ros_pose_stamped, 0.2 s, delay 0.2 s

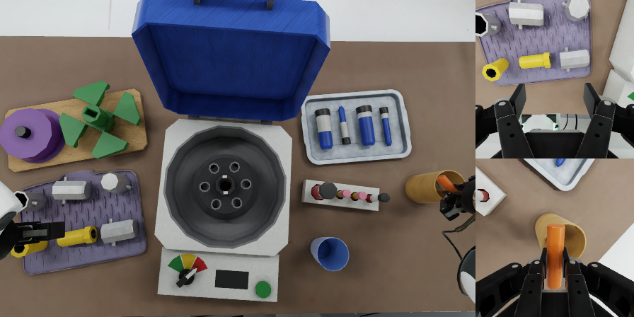R 478 -493 167, 14 -22 -97, 63 -74 26, 21. L 401 358 272, 0 0 -100, 7 -100 0, 68. Camera 444 9 851, 16 -2 -99, 0 -100 2
right_pose: {position: {x: 0.4778, y: -0.4929, z: 0.1675}, orientation: {x: 0.931, y: 0.340, z: 0.027, w: 0.129}}
right_gripper: {position: 0.0210}
left_pose: {position: {x: 0.4005, y: 0.3582, z: 0.2721}, orientation: {x: 0.999, y: 0.034, z: -0.002, w: 0.001}}
left_gripper: {position: 0.0679}

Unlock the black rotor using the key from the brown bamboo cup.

right_pose: {position: {x: 0.4774, y: -0.4920, z: 0.1567}, orientation: {x: 0.932, y: 0.332, z: 0.037, w: 0.142}}
right_gripper: {position: 0.0000}
left_pose: {position: {x: 0.4008, y: 0.3583, z: 0.2721}, orientation: {x: 0.999, y: 0.034, z: -0.002, w: 0.001}}
left_gripper: {position: 0.0682}
